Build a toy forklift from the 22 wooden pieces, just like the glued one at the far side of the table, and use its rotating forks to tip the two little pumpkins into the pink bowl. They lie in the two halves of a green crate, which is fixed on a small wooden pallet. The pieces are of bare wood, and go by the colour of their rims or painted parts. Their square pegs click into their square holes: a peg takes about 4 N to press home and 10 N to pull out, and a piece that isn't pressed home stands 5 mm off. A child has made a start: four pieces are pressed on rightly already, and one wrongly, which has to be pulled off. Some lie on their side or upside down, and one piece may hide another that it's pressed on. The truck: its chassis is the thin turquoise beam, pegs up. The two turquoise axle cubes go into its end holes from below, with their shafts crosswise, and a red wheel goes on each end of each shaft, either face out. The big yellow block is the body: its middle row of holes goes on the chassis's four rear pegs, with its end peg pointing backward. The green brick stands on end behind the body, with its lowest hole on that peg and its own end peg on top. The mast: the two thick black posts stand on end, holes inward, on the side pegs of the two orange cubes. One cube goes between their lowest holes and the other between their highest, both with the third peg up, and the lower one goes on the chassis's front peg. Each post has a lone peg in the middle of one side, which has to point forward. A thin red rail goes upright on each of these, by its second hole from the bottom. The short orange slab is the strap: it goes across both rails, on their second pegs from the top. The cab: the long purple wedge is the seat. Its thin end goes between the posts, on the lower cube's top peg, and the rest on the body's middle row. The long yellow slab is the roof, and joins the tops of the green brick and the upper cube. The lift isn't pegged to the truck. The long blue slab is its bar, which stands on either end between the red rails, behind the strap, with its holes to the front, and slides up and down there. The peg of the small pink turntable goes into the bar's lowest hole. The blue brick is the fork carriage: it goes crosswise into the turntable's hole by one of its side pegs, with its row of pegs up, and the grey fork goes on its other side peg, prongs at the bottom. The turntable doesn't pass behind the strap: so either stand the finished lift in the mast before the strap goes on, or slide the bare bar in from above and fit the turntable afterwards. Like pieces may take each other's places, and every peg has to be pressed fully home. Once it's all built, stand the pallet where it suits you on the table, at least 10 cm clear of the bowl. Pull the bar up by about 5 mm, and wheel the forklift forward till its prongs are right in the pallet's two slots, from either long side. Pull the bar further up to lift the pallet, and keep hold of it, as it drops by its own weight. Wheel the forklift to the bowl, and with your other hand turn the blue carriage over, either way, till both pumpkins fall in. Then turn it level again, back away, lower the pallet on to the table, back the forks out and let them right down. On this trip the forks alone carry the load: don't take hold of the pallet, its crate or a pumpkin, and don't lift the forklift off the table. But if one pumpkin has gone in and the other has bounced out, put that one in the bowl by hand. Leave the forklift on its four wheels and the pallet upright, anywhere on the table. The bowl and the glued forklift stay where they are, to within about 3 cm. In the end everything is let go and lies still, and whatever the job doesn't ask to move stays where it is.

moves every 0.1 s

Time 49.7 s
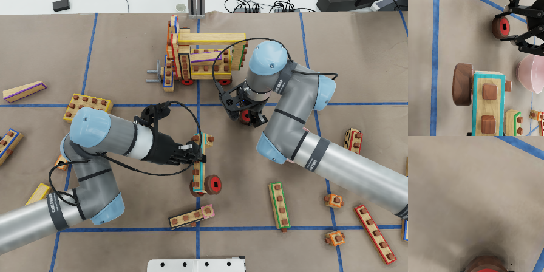C570 R539699339500600501455499589052 L500675296570571498571430503032

hold
hold
hold
R499500499
R500498499
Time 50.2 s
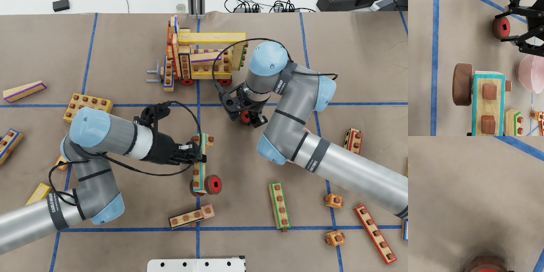C570 R539699339500600501455499589052 L500675296570571498571430503032

R500486499
R500474499499500501490
R496469494498503505490
R493468490497506510490
R485466478495512519490
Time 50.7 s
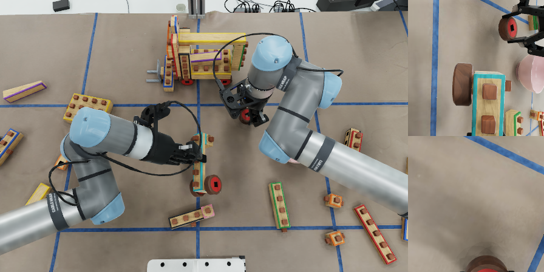C570 R538693337498600500456499590051 L500675296570571498571430503032

R477465468493517527490
R470462458492521535490
R466459451490524540490
R464456447489525543490
R464455445488526545490
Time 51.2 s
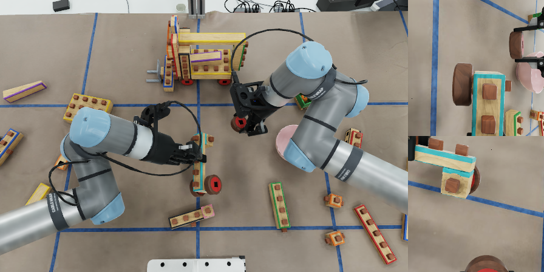C570 R528682325461592497479495598051 L500675296570571498571430503032

R467459448489523541490
R471463452490521537490
R480472464492515527490
R487481475494511519490
R493489485496507512490
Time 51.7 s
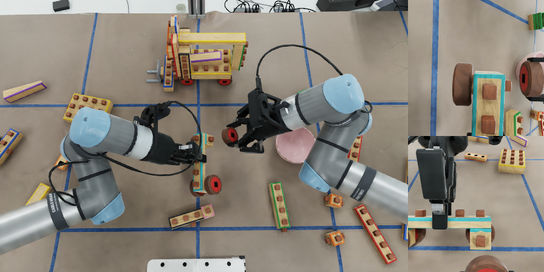C570 R520672312432573499500501600051 L500675296570571498571430503032

R497494492498504506490
R499498497499502503490
hold
hold
hold
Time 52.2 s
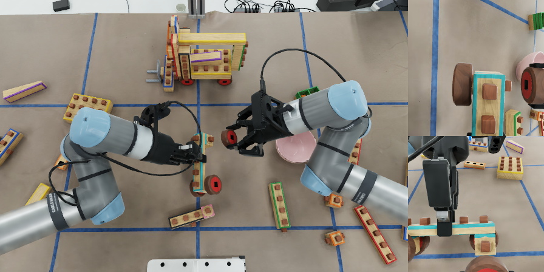C570 R519671310429571500502502600051 L500675296570571498571430503032

hold
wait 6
R498499500
R497499500
R491499501501499500490
R485499501
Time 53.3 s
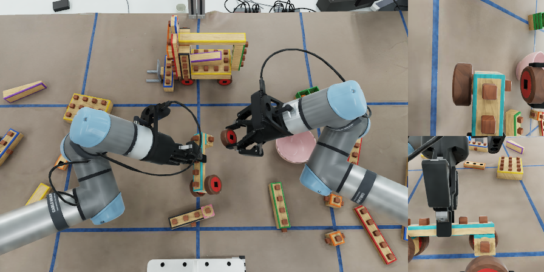C570 R519671311429571500502502600051 L500675296570571498571430503032

R479499501502498499490
R475500501502497499490
R477500500501497499490
R480500500
R486500500
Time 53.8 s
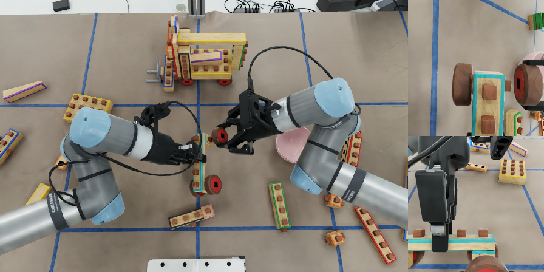C570 R513670311430571500500500600051 L500675296570571498571430503032

R491501499
R495501499
R498501499
R499501499
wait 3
R499501498501501500490
R498501498501502500490
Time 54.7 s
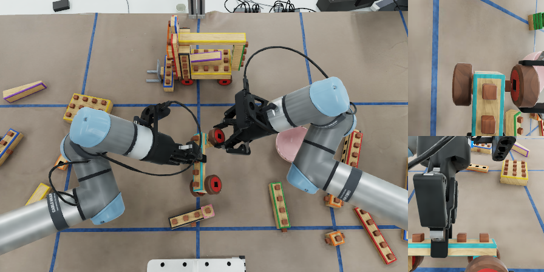C570 R511671311430571499499500600051 L500675296570571498571430503032

R499501498
hold
hold
hold
hold
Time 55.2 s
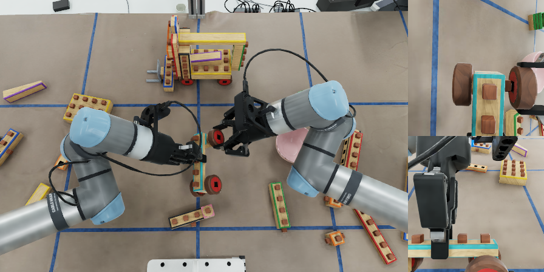C570 R510671311430571501501500600051 L500675296570571498571430503032

hold
R500500501
hold
R499501500
R498501500
R497502500
R496503500
R496503500
R496504501
R496503501
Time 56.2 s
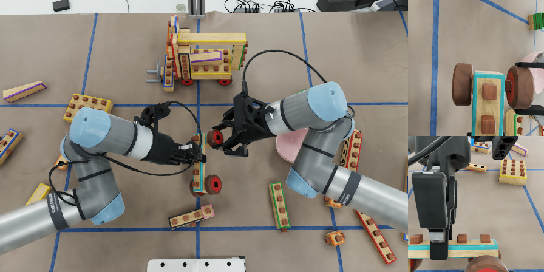C570 R510672311430571501501500600051 L500675296570571498571430503032

R496503500
R497502500
R497502500
R498501500
R498501500
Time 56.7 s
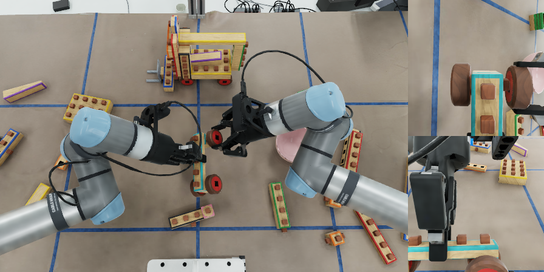C570 R509672311430571501501499600051 L500675296570572498572430503032

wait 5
R501500499
R502500499
R507500500
R513500501499498501490
R520500502499497501490
R526499504498496501490
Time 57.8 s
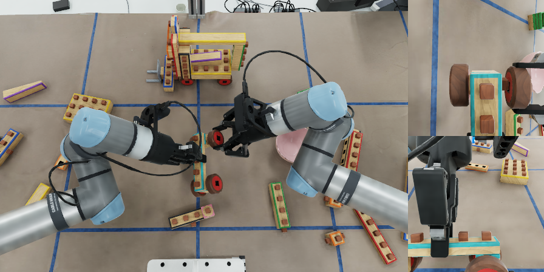C570 R511673311429571500500500600051 L500675296570571498571430503032

R527499505498497501490
R526499504498497501490
R520499504
R515500503
R509500503
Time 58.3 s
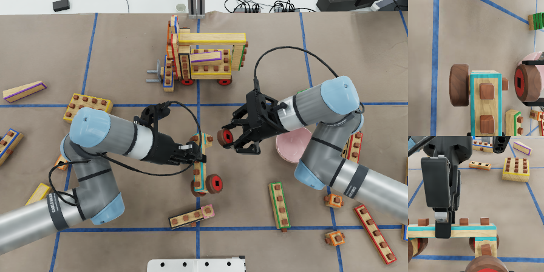C570 R517672311429570496497502600051 L500675296570571498571430503032

R506500502
R504500502
R503499502
R503499502
R502499501
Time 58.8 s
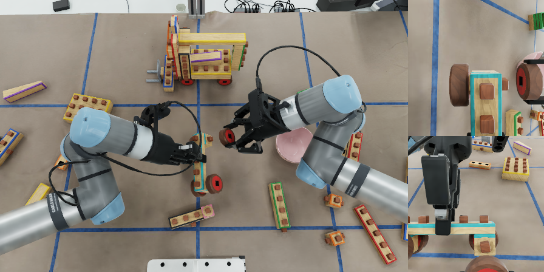C570 R518672312429570496497502600051 L500675296570571498571430503032

hold
hold
hold
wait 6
R498501500501499500490
R496501500
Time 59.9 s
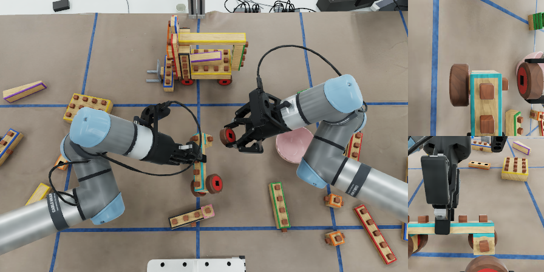C570 R519672312429570496497502600051 L500675296570571498571430503032

R490500499504496500490
R483499499506494501490
R478499499508492501490
R475498499509491501490
R478499499508493501490
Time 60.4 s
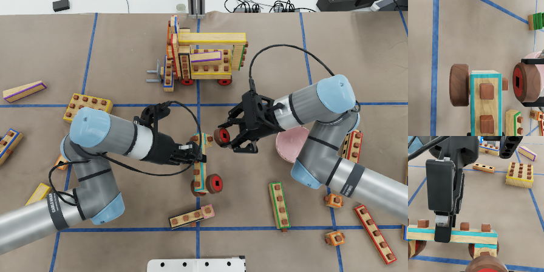C570 R514672312428570496491496599051 L500675296570571498571430503032

R483499499506494501490
R489500499504496500490
R493500499502498500490
R496501500
R498501500
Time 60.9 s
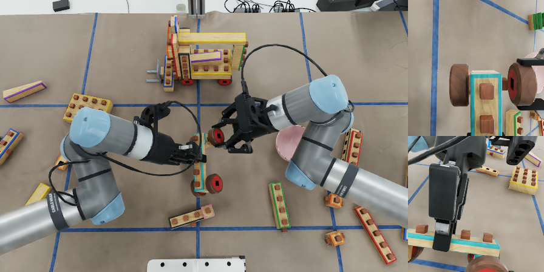C570 R510671312428570496487491599051 L500675296570571498571430503032

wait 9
R499500500499500499490
hold
hold
hold
R499500500
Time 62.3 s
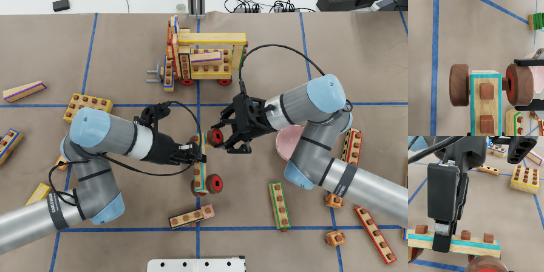C570 R510672311429570496487492599051 L500675296570571498571430503032

R498501500
R498501500
R497502500
R497503500
R497504500
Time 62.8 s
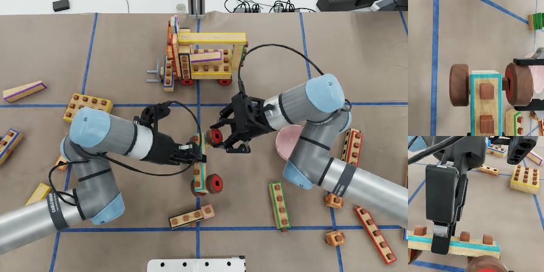C570 R509672312429570496487493599051 L500675296570571498571430503032

R497505499
R497504499
R498503499
R498502499
R499502499
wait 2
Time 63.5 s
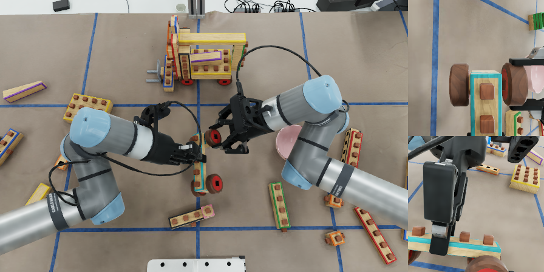C570 R509673312429570496487493599051 L500675296570571498571430503032

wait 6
R500500500
R499501500
R497503500
R496504500
R494505500
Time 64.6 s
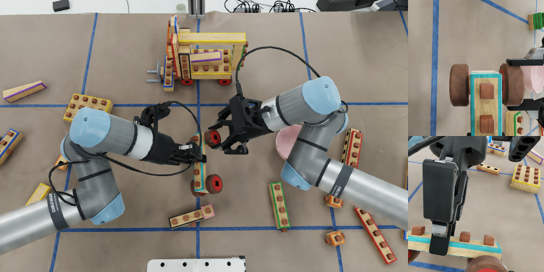C570 R508674311429570496487493599051 L500675296570571498571430503032

R494505500
R494504501
R496503501
R496502501
R497501500 L501498500
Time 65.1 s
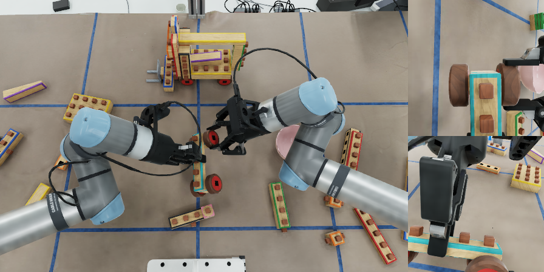C570 R507675312429570496487493599051 L500676296570572498572430504032

R498500500 L502498500
L502498500
L502498500
L502498499
L502498500
L502498500
L502498500
L502498500
L502498500
L502498500
L502498500
L501498500
R499500500500500500514 L501498500
R500500500500500500514 L502498500
R500500500500500500514 L502498500
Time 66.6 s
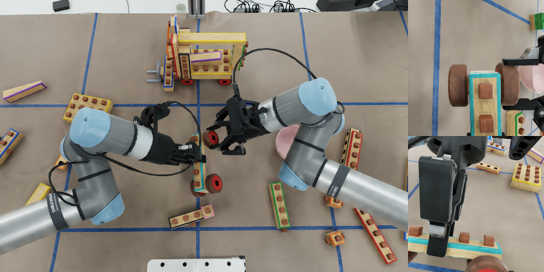C570 R507675312429570496487493599051 L500676296570572498572430504032

R500500500500500500514 L502498500
R503497500500500500513 L502498500
R507493501
R516487500501498499500
R525481499502496498500
